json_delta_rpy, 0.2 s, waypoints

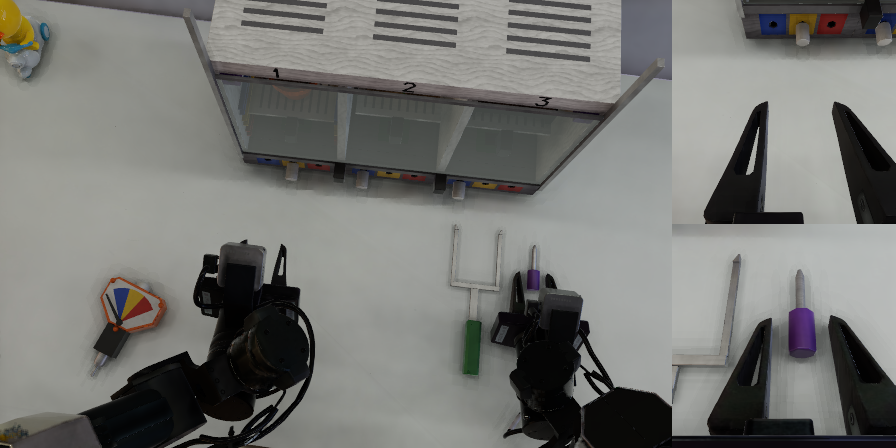R 330 -186 11, 91 5 -42, 5 -100 1, 36. L 294 154 101, 87 4 -50, 5 -100 0, 41. Camera 147 42 855, 25 4 -97, 16 -99 0

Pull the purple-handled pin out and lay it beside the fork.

{"right": {"position": {"x": -4.9, "y": 3.4, "z": 27.3}, "rotation": {"roll": 1.5, "pitch": -1.5, "yaw": 0.0}}, "left": {"position": {"x": 0.0, "y": -0.1, "z": 0.0}, "rotation": {"roll": 0.0, "pitch": 0.1, "yaw": 0.0}, "grip": 0.44}}
